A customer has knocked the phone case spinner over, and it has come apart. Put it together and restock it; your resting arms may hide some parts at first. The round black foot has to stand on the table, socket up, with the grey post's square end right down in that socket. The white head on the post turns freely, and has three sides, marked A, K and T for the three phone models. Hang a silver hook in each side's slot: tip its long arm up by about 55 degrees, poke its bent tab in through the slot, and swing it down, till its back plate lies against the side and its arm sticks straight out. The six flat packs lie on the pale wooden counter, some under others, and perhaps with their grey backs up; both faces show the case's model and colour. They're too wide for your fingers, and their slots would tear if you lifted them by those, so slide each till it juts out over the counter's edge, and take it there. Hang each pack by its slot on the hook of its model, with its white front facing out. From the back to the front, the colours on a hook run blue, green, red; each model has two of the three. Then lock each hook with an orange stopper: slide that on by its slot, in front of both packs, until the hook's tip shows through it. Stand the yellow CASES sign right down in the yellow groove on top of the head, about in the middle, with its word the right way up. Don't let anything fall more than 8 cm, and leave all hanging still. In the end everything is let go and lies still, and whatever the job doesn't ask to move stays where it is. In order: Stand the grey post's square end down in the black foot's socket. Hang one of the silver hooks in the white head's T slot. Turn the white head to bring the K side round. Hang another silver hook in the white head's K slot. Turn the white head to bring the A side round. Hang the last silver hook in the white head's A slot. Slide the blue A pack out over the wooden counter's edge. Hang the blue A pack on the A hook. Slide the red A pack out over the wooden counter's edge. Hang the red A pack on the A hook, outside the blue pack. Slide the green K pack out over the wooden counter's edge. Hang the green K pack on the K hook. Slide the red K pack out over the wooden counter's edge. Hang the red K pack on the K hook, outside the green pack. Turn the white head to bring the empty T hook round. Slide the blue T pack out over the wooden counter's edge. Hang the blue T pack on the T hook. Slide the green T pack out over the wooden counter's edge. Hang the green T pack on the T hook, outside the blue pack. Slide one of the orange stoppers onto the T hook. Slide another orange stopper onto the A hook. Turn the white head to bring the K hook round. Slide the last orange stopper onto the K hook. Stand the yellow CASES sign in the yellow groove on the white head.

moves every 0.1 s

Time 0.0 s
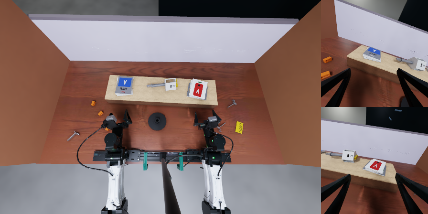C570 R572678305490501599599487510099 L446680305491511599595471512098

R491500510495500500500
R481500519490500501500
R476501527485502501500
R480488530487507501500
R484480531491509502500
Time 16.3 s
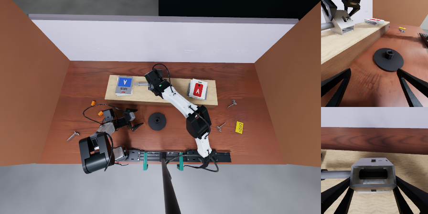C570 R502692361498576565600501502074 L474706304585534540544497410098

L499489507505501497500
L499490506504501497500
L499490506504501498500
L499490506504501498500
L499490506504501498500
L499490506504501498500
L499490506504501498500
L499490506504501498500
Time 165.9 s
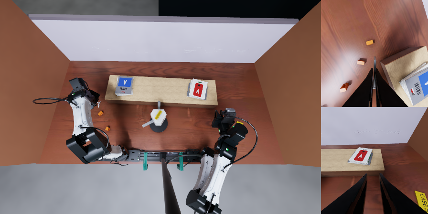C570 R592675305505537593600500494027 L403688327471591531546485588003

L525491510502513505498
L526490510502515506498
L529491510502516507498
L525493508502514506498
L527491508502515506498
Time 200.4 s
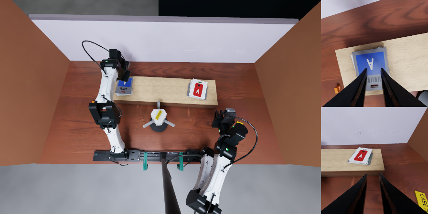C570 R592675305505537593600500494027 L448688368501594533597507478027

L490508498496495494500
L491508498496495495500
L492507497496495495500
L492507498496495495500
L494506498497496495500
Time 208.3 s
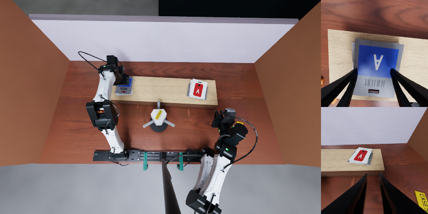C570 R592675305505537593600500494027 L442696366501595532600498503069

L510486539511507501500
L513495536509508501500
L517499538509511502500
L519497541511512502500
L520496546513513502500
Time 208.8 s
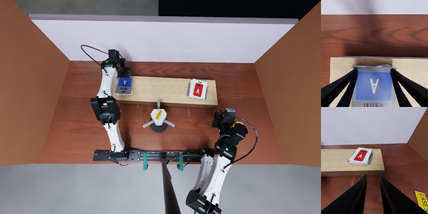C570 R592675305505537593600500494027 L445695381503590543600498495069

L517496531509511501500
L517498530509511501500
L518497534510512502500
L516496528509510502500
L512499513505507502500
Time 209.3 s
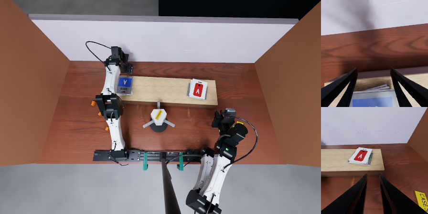C570 R592675305505537593600500494027 L449696392508586551599500486069

L507497502502505501500
L502496495500502501500
L499497489498500501500
L497500485497499502500
L496500482496499502500
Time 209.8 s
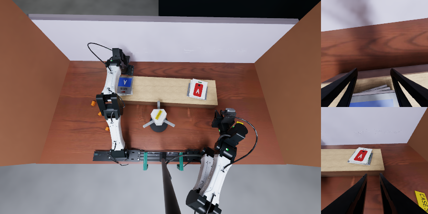C570 R592675305505537593600500494027 L449701390508588547599499484069

L496494484497499502500
L495488488
L494484491501498502500
L494484492502498502500
L495485493502498502500
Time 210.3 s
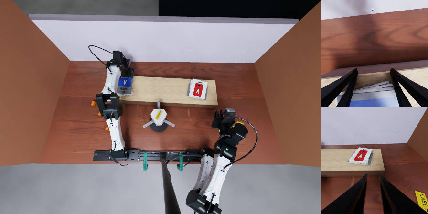C570 R592675305505537593600500494027 L449704386508591541599498485069

L495486493501498502500
L495487494501498503500
L495488494501498503500
L494489493
L495488493
L495489493
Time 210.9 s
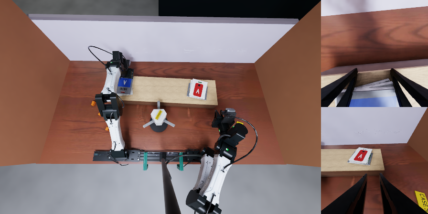C570 R592675305505537593600500494027 L448705385508591541599497486069

L495489495
L495489495
L495488496
L495489496
L496488496502499502500
L495489496502499503500
L495489496502499503500
L495488496502499503500
L495489496
L495488497502499502500
L496489497
L496488497502499503500
L496488497502499503500
L496488497502499503500
L496488497502499503500
L496488497502499502500
L496488497
L496489497
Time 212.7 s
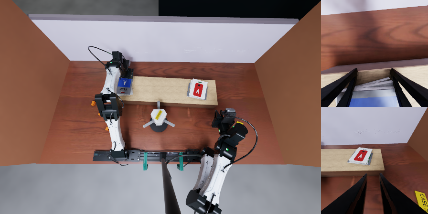C570 R592675305505537593600500494027 L448705384508591540599497487069

L497489497
L497489498
L497489498
L497489498
L497489498
L497489496501499502500
L496488494
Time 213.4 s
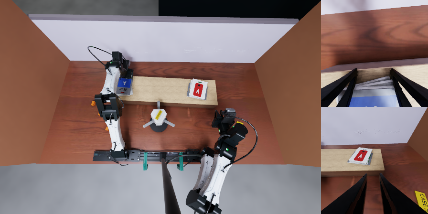C570 R592675305505537593600500494027 L448704384507591540599498487069

L496489492500498502500
L497489491
L497490490499498501500
L498491490498498501500
L498492493
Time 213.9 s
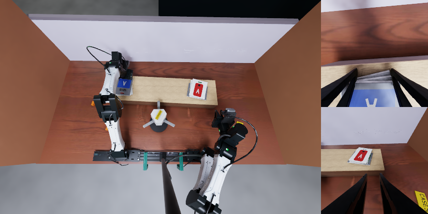C570 R592675305505537593600500494027 L447703381506592538599499488069

L498493496
L498493497
L499493497
L498493497
L498494497
L498493497
L499494497
L499494497
L498494497
L499494497
L499494497
L498494497
L499494497
L499494497
L499494497
L499494497
L499494497
L499494497
L499494497
L499494498
L499494498
L499494498
L499494498
L500494499
L499493497
L499492495
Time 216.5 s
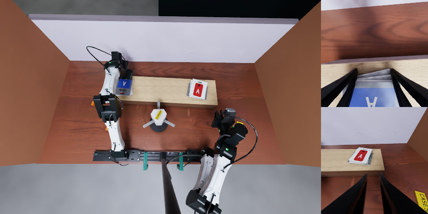C570 R592675305505537593600500494027 L447702380505592538599499489069

L499490493499499501500
L499490492
L497491493499496501500
L495492494500493500500
L496493495500494500500
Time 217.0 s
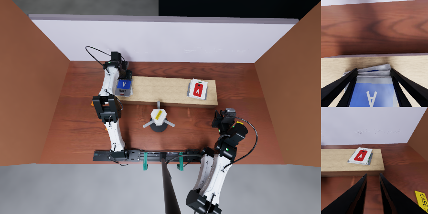C570 R592675305505537593600500494027 L446701378503593536600499493069

L495494495500493500500
L494495494499492500500
L495496494499493500500
L494496493499493500500
L494497493499492500500
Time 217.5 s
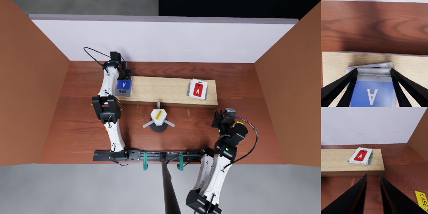C570 R592675305505537593600500494027 L444700376501594535600499500069

L495498494499494500500
L496498495499496501500
L498498496
L498498497
L499498497
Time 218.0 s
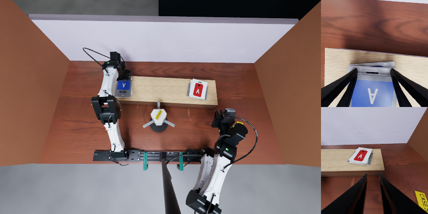C570 R592675305505537593600500494027 L443700376499594534600500504069

L499498497
L499498498
L500498498
L500498498
L499498498
L500498498
L500498498
L500498498
L499498498
L500498498
L500498498
L500498498
L499498498
L500498498
L500498498
L500498498
L500498498
L500498498
L500498498
L500498499
L500500498
L499502497
L499505496499501500500
L498507497
L496509495498498499500
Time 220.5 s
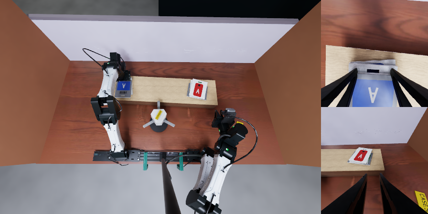C570 R592675305505537593600500494027 L443700374498594534600500505069

L494510491497495499500
L492510488495491499500
L491511485494488499500
L491510484494486499500
L490510481493485499500
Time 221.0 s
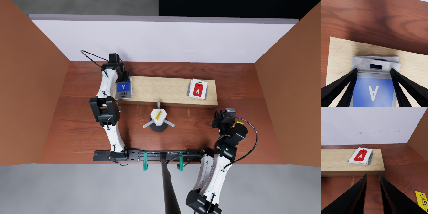C570 R592675305505537593600500494027 L441700371496595531599500515069

L491509484494487499500
L494508489495490499500
L496506492496494499500
L497505494497497500500
L498497497498498500500
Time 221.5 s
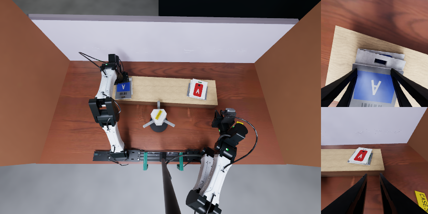C570 R592675305505537593600500494027 L440700368494596528597500524069

L498490499
L499478503
L499467512503499500500
L499477514503500500500
L499495512
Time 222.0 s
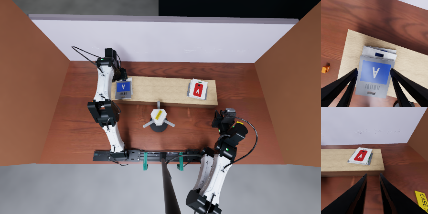C570 R592675305505537593600500494027 L440688366493596527597500525069

L500512508
L500515506
L500512507
L500510507
L500510507
L500510507
L500510507
L500510507
L500510507
L500510507
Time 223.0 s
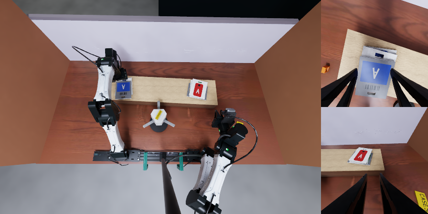C570 R592675305505537593600500494027 L439689367493596526597500525069

L500510507
L500508506
L500504504
L500500503
L500498502
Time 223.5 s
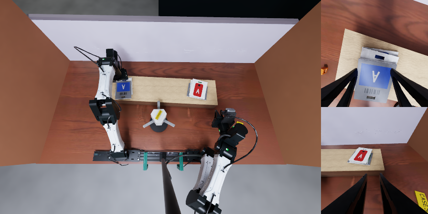C570 R592675305505537593600500494027 L439692368494597525597500525069

L500498502
L500499502
L500499502
L500499502
L500499502
L500499502
L500499502
L500499502
L505502514505505500500
L510505527509511500500
L516509536511517500500
L520514537510521501500
L519510527507518500500
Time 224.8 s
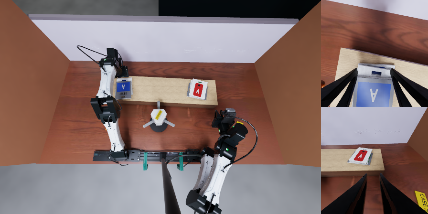C570 R592675305505537593600500494027 L440695379495593537599499514069

L521505523507517500500
L521501525509517501500
L515499514506512501500
L510501500501508500500
L504501490498504500500
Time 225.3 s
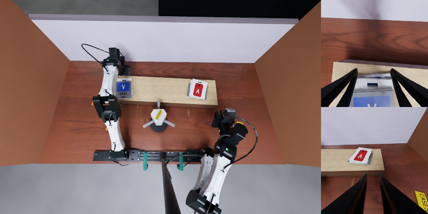C570 R592675305505537593600500494027 L443696384499590543600500503069

L500501484497501499500
L499502481496500499500
L500497482497500500500
L499493485498500500500
L498493485498500500500
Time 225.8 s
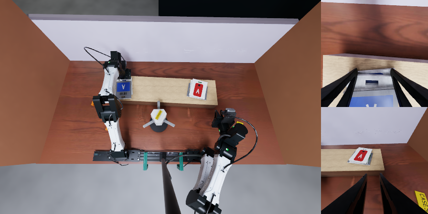C570 R592675305505537593600500494027 L443702379499593536600500502069

L498495486498499500500
L497495486
L497498485498499500500
L497501486497499500500
L496503486496497499500
